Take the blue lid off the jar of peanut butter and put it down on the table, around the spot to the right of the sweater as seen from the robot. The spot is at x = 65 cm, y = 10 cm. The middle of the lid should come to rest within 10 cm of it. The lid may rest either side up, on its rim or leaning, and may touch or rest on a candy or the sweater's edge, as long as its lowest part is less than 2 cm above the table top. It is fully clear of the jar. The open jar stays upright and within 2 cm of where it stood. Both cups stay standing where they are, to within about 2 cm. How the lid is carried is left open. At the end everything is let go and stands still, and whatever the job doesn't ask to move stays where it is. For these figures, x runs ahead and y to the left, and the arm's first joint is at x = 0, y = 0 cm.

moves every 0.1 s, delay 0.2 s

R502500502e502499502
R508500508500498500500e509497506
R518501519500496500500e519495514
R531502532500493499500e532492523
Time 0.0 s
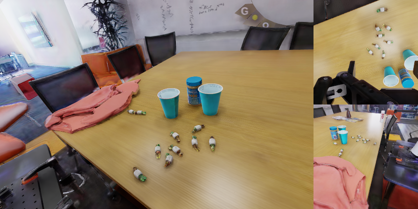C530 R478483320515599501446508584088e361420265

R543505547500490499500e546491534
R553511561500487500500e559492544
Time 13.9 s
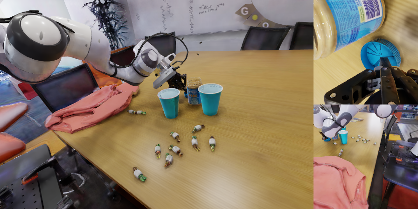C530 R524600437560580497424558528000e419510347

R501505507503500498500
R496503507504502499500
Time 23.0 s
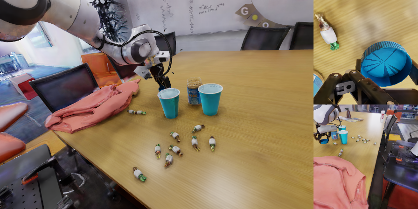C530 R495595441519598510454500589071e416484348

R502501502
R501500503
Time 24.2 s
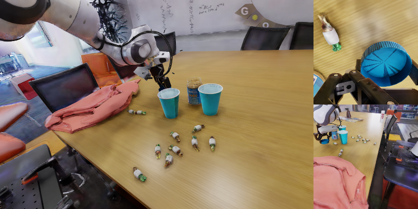C530 R495595441520598510453500589071e416484348

R501503500
R501502500
hold
R489500493
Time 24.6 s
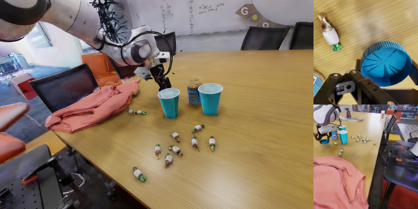C530 R495596441520597510453500588071e416484349

R479499485
R467499476
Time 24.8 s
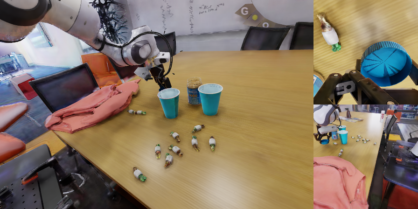C530 R495596441520597510453500588071e416484349

R457496468
R457492467
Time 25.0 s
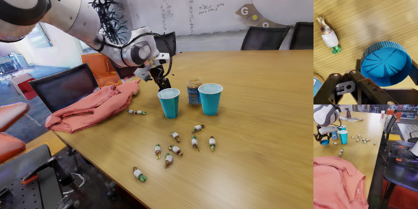C530 R493598440520597511453500588071e415483349

R454491463
R454491461
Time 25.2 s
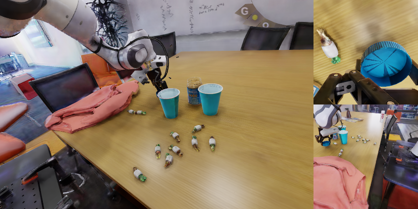C530 R488599438520597511452500588071e412479349

R456492461
R461498464
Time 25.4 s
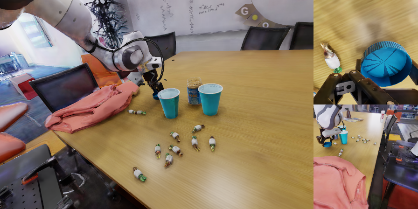C530 R482599433520597510452500588071e409473349

R466501469
R472503474
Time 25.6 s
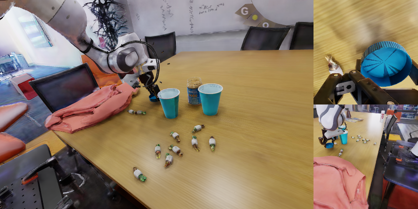C530 R479600431520598510452501588071e408470348

R477502479
R481501483
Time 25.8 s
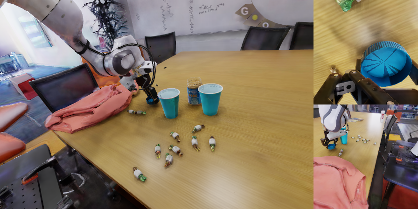C530 R476602428519598510452501588071e407469348

R484500487
R485499489
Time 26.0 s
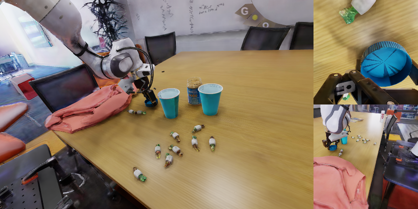C530 R474604426520598509453501588071e406468348

R486499491
R486499492
